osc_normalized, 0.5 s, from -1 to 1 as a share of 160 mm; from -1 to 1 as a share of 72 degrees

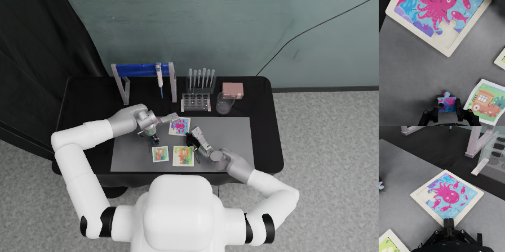R 441 -12 17, 66 59 -47, 67 -74 0, 0. L 403 163 28, 0 -2 -100, -83 -56 1, 28. Camera 19 -30 1186, 38 1 -93, 4 -100 1

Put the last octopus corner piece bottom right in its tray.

[-0.002, -0.002, 0.000, -0.001, 0.002, 0.000, 0.99, 0.309, -0.493, -0.012, -0.003, 0.005, -0.418, 0.38]
